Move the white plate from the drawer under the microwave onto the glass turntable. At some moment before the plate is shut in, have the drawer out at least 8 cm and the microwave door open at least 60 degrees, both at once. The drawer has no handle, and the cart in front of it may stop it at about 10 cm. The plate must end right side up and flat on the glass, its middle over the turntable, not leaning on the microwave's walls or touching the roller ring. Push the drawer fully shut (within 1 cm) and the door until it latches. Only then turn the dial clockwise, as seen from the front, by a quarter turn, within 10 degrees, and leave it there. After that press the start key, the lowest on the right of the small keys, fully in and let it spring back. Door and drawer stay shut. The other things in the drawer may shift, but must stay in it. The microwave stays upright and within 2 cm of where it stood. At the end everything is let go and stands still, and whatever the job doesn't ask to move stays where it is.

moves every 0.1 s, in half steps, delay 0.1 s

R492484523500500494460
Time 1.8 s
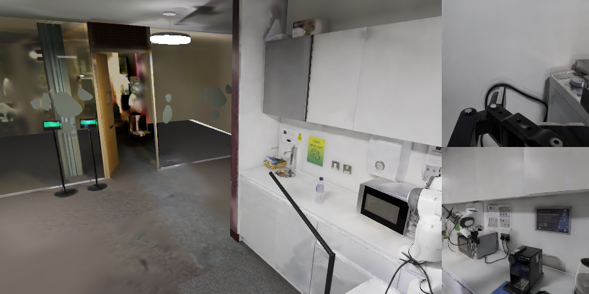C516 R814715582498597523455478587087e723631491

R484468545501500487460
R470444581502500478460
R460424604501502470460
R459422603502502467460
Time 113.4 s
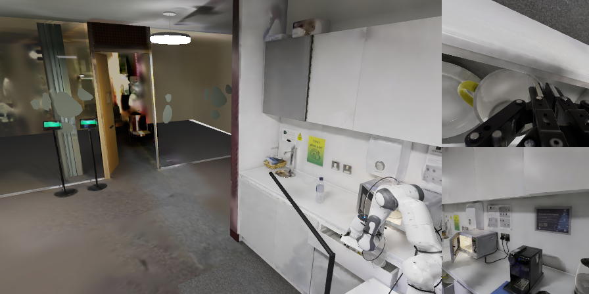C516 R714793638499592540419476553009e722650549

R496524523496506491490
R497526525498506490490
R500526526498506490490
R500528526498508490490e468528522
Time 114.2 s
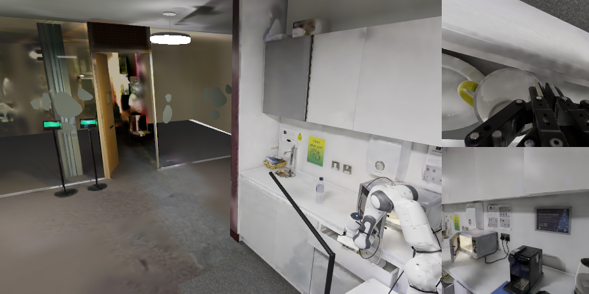C516 R716795641508593536419485557009e717652550

R496526527506510487490
R496526527506512487490
R499524529508512488490
R501520530511512489490
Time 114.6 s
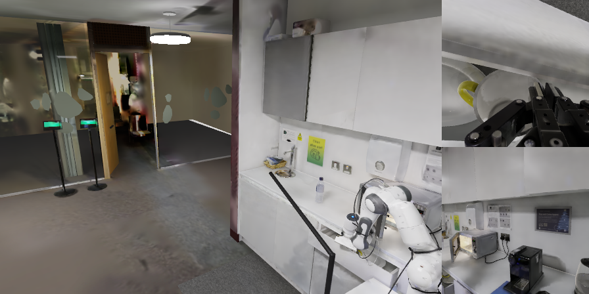C516 R717797644516591538421489560009e709655550

R503520529511512489490
R503518529513512490490
R500518528514512492490
R500518528516510491490
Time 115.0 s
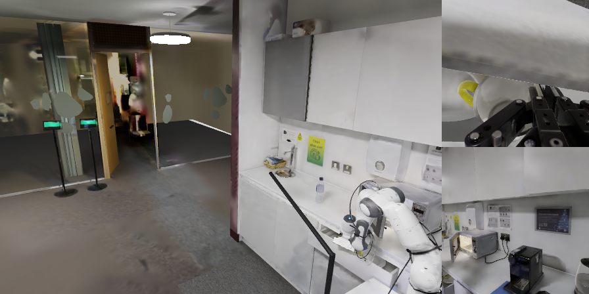C516 R718798645522589540423491564009e701659549

R499516529517510495490
R499514529517510495490
R500512528517510500490
R500510528518510501490
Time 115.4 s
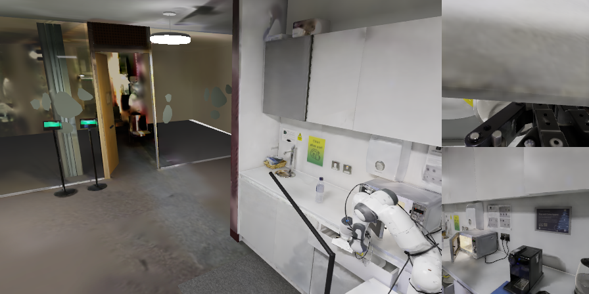C516 R719799647527586543426490567009e694663548

R500506526517508504490
R499504524516508507490
R496502523516506509490
R496500521515506511490
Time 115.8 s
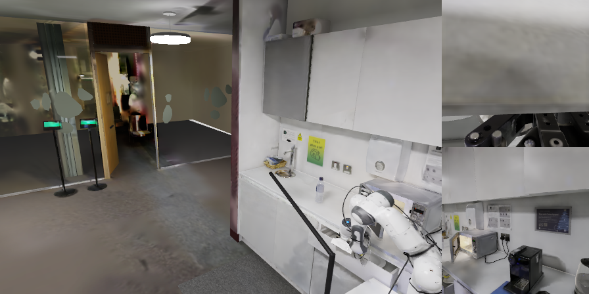C516 R719798649527585546429484569009e691666548

R496502517512504508490
R496504510509504505490
R497506508508502503490
R496508506507502501490
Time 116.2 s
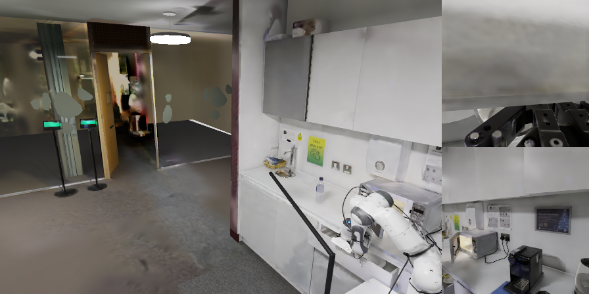C516 R719798650525584549431480569009e690666548

R496508506505502502490
R496508506505502502490
R498508505
R498504505
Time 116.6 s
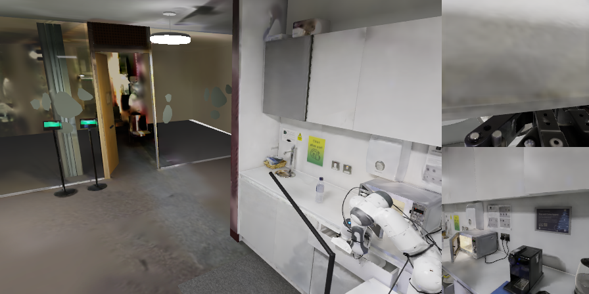C516 R719798651524583550432478570009e690667549

R500502504
R499500503
R500498504
R500498504
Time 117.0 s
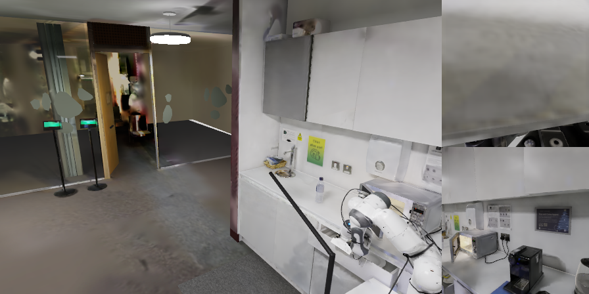C516 R719799651524583551432477570009e688669549

hold
hold
hold
hold
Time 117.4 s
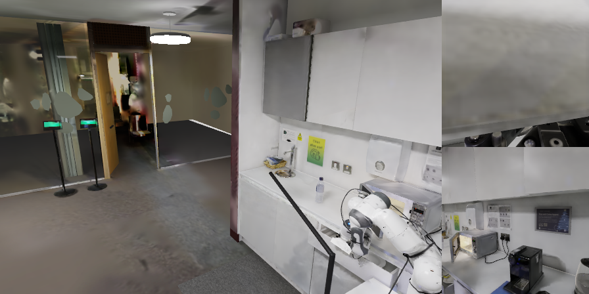C516 R719798651524583551432477570009e688669549

hold
R498500501501500502490
R497500503503502503490
R493500505
R490500508501504504490
R487500510
R485502510
R482504509499506503490
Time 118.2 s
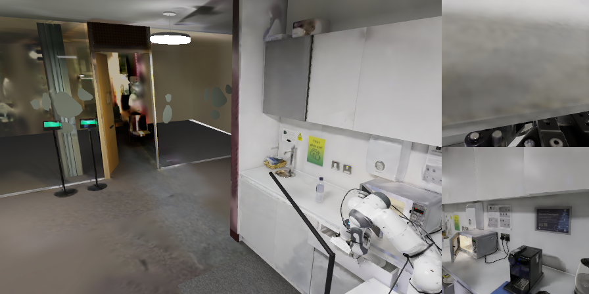C516 R718798652524582552433475570009e688669549

R481506507499506503490
R480506508499508503490
R477508507499508503490
R475508508498508505490
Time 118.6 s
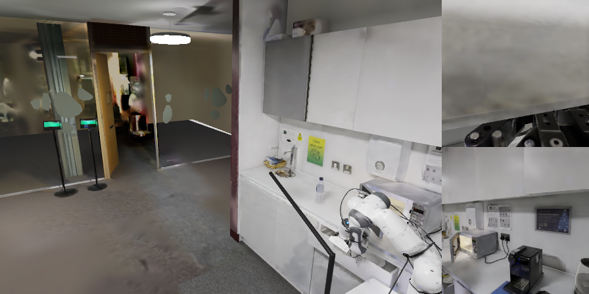C516 R717797654524582552434474571009e688669549

R474508506498506505490
R473508507498506505490
R474510506498508505490
R473510507498508505490
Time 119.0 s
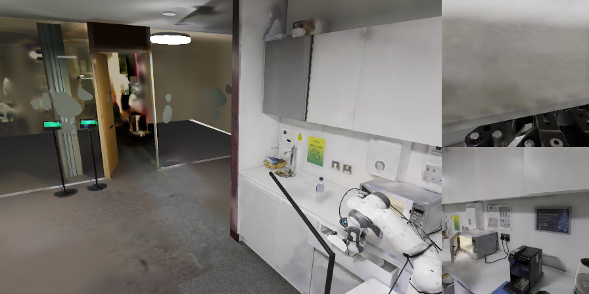C516 R715797656525582552436474572009e688669549

R472510505498508505490
R472510505498508505490
R472510505498508505490
R472510505496508506490
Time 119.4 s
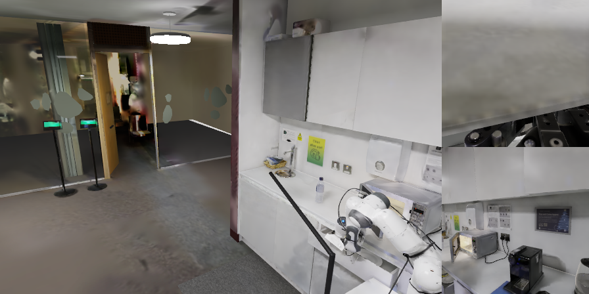C516 R713796658526582552439473574009e687669549

R472510505497508508490
R471510503497508508490
R473510502499508507490
R472510500497508508490
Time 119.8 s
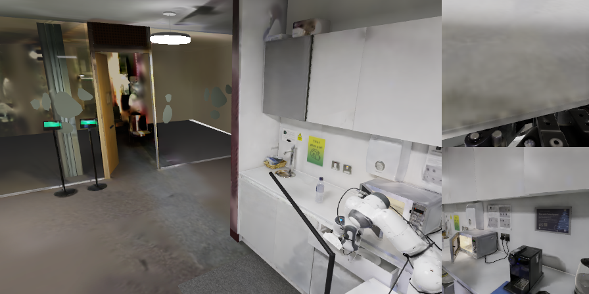C516 R711796659527582551440472575009e687670549

R470512501497508508490
R470512501497508508490
R470512501497508508490
R473512498497508508490
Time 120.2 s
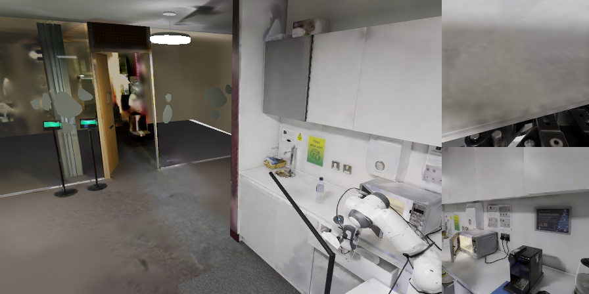C516 R709796661527582551443471577009e687670549

R477512496498506505490
R481512495498504505490
R484512491498504505490
R484514491498504505490
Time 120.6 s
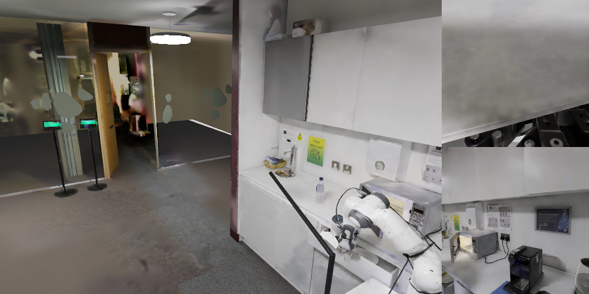C516 R708796661527582551444471578009e687670549

R484514491496504506490
R486512493497502503490
R491510493
R496504495
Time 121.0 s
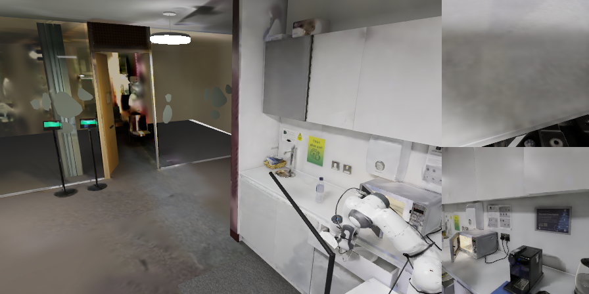C516 R706797661527583550445471578009e687670549

hold
R506500498
R506498500
R506498498
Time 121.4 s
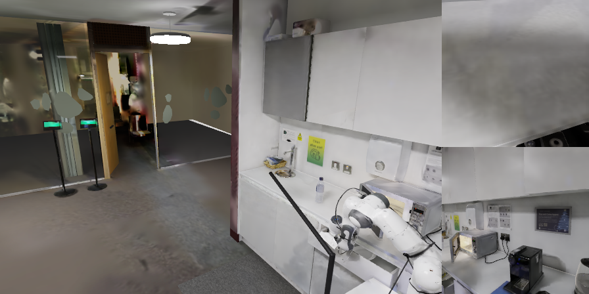C516 R706798661526583549446470578009e688670549

R506498498
R506498498
R506498498
R506498498
R506498498
R508498499495500498490
R510500498494502496490
R509500501491500493490
R506502500489498494490
R505504502489498494490
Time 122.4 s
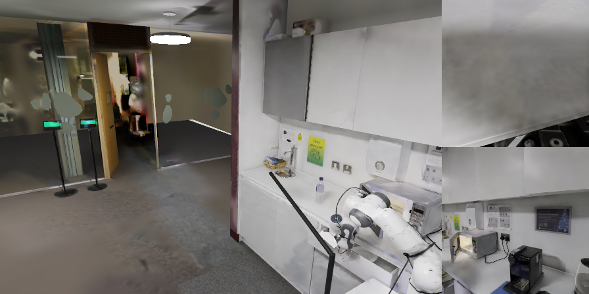C516 R708797661528583547447472580009e689670550

R507506501491500495490
R510506504493500494490
R509506505494500496490
R510504509496500495490
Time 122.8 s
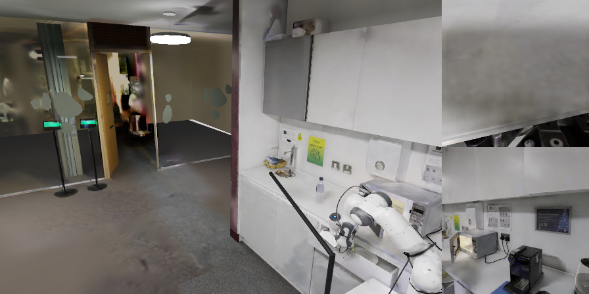C516 R711798660532585542449478583009e691669551

R510500515497502497490
R511498517
R511498517499502496490
R512498514501502497490
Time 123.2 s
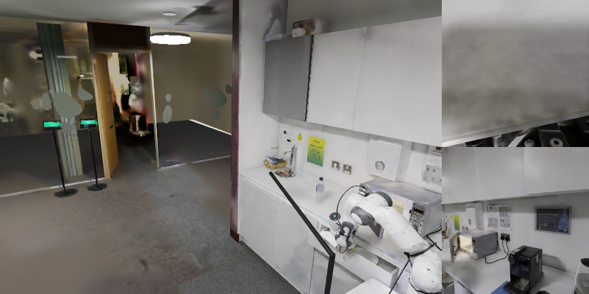C516 R713799660534585540451480585009e692669552

R512498514
R506500515501502497490
R502500516
R496502517
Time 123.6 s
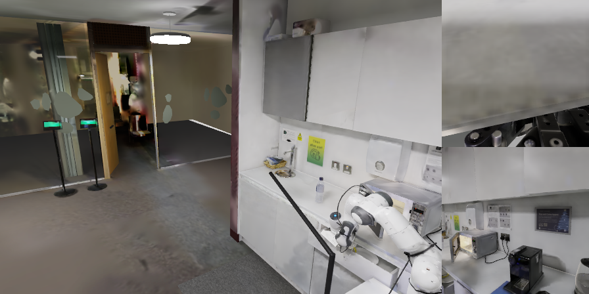C516 R715799661535585539453480586009e693669552

R490502519
R484502519
R482502520
R481500523
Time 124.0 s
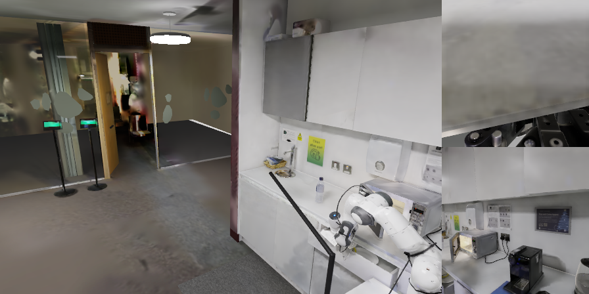C516 R714799661535586538454480586009e693669553

R479500523
R477498524
R476498525
R476500525
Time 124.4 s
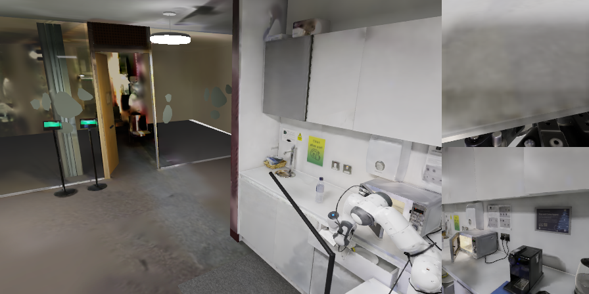C516 R713799662536586538454481587009e692670553

R474500526
R474500526
R472500526
R472502526
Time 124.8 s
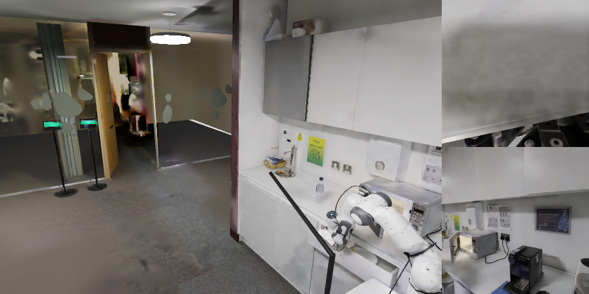C516 R711799663536586537454481587009e692670553

R471502525
R471502525
R471502525
R475502523
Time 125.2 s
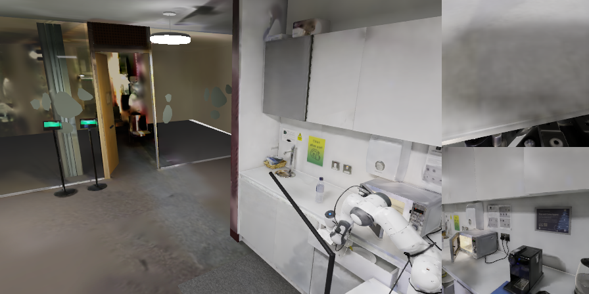C516 R709798664536586537454481587009e692671553

R480504521
R483504517
R485504517
R485504517
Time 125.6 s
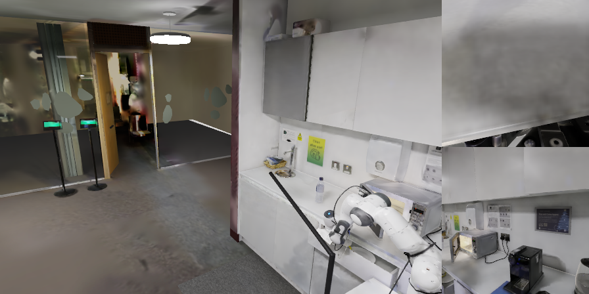C516 R708798664536586537454481587009e691671553

R485504517
R487504516
R489504511
R492504507e484512498
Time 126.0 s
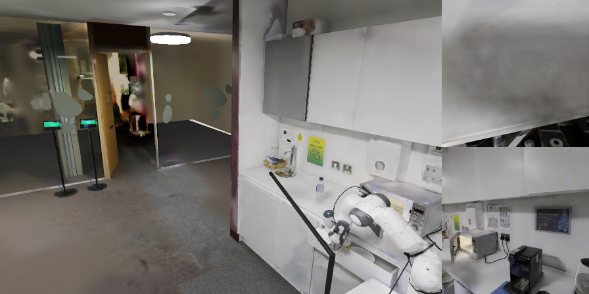C516 R707798666536585538453481586009e691672553

R494504502
hold
hold
hold
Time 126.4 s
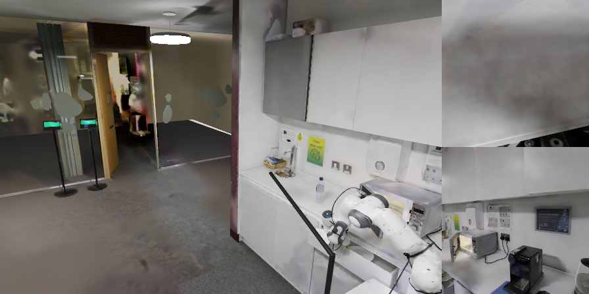C516 R705799667536585539453480586009e690673553

R504498499
R504498499
R504498499
R504498499
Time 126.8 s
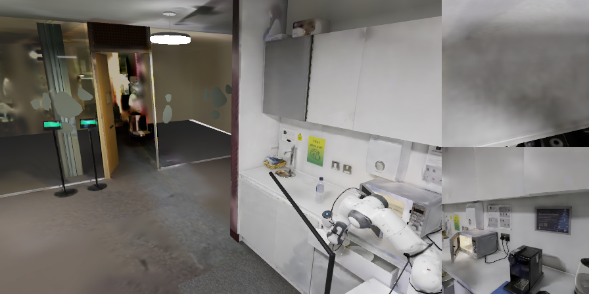C516 R705799667536585539453481586009e689674553

R503498497
R503500497
R503500497
R502500495
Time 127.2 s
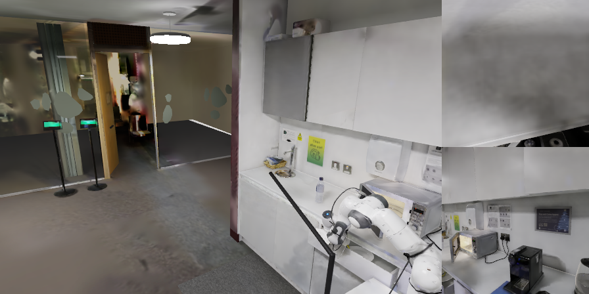C516 R705799667536585540452480586009e689674553

R502500495
R502500495
R502500495497500497491
R502500495494500496491
R502500495491500495491
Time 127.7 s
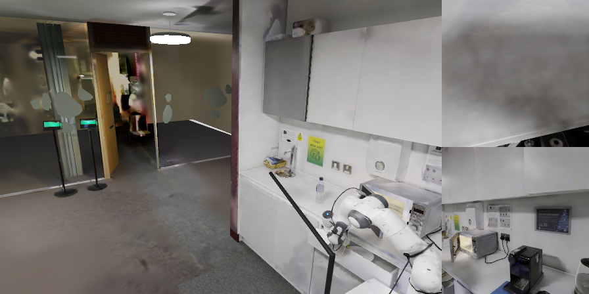C516 R705799667536585540452480585009e689674553

R502500495489502494491
R501500497487502494491
R496500500487502494491
R494498507484500493491
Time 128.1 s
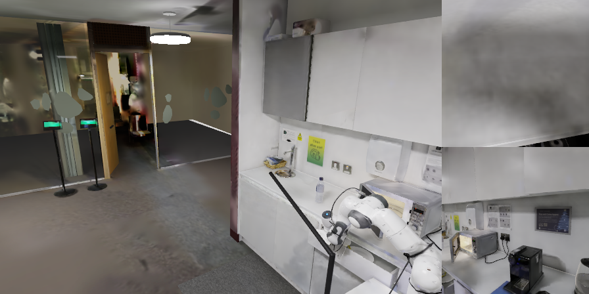C516 R706800665538585537451485586009e689674553

R494496511482500492491
R495494515481498490491
R497492519486498493491e505512513
R497490520491500495491e502512510
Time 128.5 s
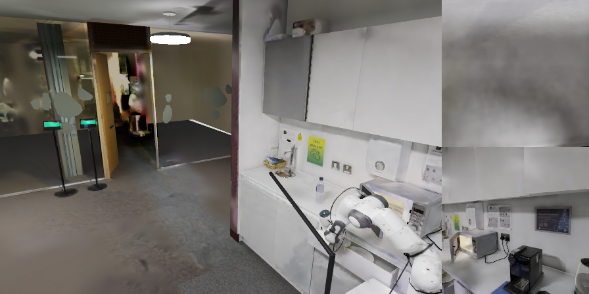C516 R706801664540586531450492587009e690674554

R499490518494500496491
R500488517496500495491
R502486514496500495491
R501488513
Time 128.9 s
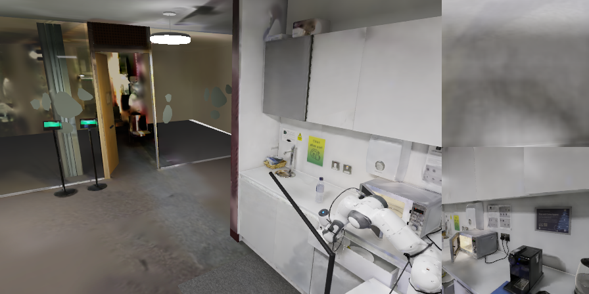C516 R705801665541587529450494586009e689675554

R502492510
R504498505
R503502501
hold
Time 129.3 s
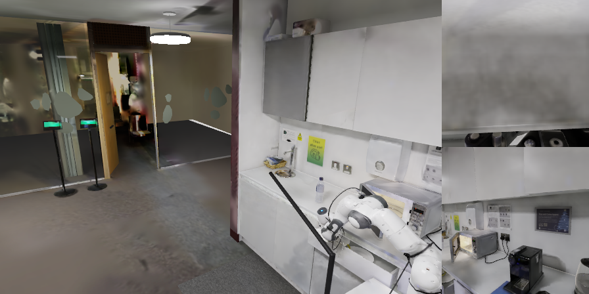C516 R705799667542586528450496587009e690676555

hold
hold
hold
hold
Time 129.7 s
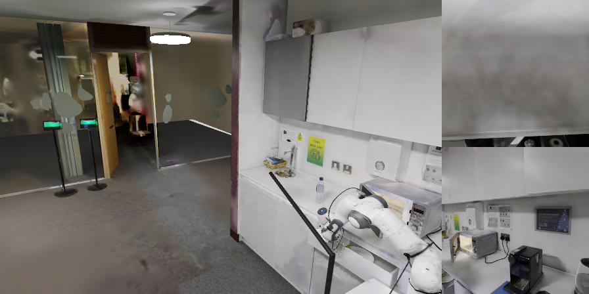C516 R705800666542586528450497587009e690676555

hold
hold
hold
hold
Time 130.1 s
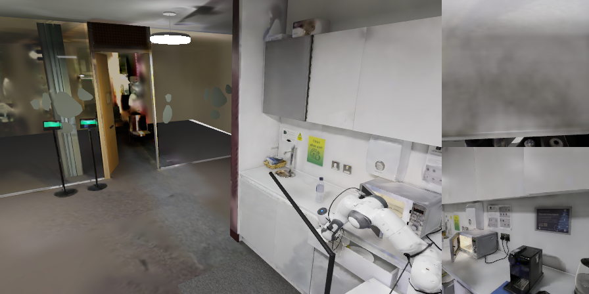C516 R705800666542586528450497587009e690676555

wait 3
R502498499494500496491
R502498499489500494492
R500500500485498489492
R499502503482498488492
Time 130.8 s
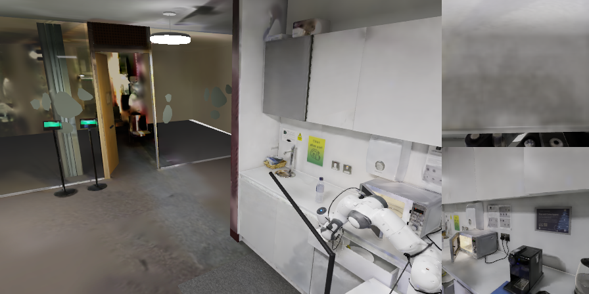C516 R706800666544586525450500587008e690676555

R499506509482496488492
R499510518482494488492e486544514
R499514529485492489492e486552519
R495518536486490493492
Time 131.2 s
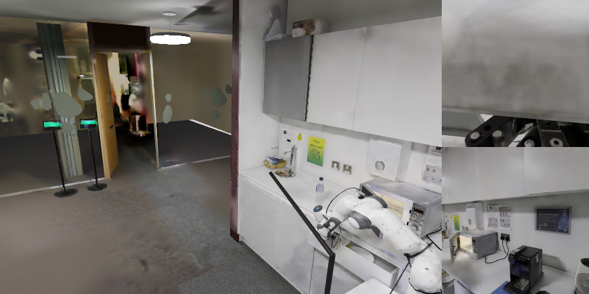C516 R705799666548586518449511585008e690678556

R496516543493486494492
R496514545497484499492
R497512542503482503492
R494510539507484506492e493522505
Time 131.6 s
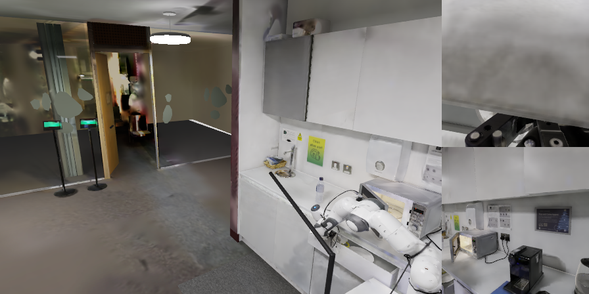C516 R705800670549585518444515581008e690683559

R493510531507486506492e489518500
R498510527509490507492
R502508527513490506492
R504506522513492506492
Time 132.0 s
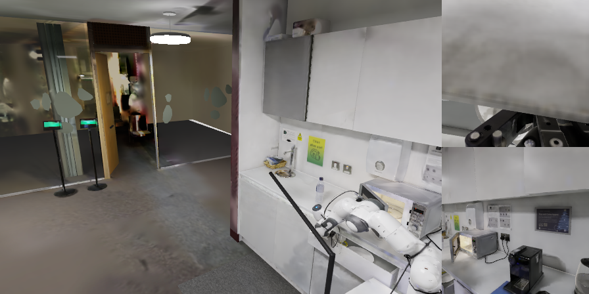C516 R704800675545586523439511578008e690684559

R507506519516494507492
R510506515518496508492
R509506511516496507492
R509504505510498504492
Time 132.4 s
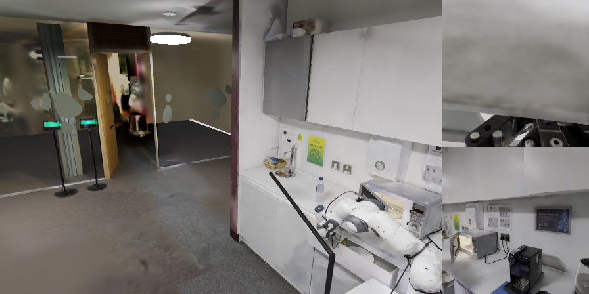C516 R704801678541586529436504577008e690684560

R504502500507500501492
R503500501505502502492e484506491
hold
hold
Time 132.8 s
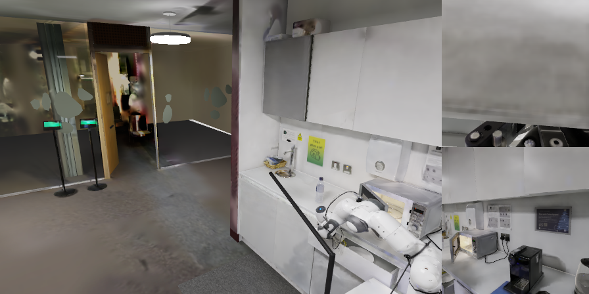C516 R704802678540586531436502577008e690684559

hold
hold
hold
hold
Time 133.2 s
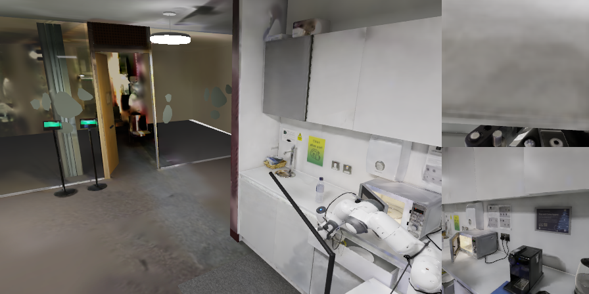C516 R704801678540586532436501577008e688685559

hold
hold
hold
hold
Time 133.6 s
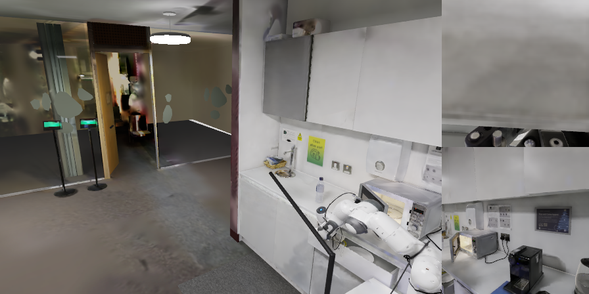C516 R705802678540586533436501577008e688685558

hold
R502504499
R503506501502500499492
R505510502
R506510504
R504510500500500504492
R500508500499500507492
R500508500497500508515
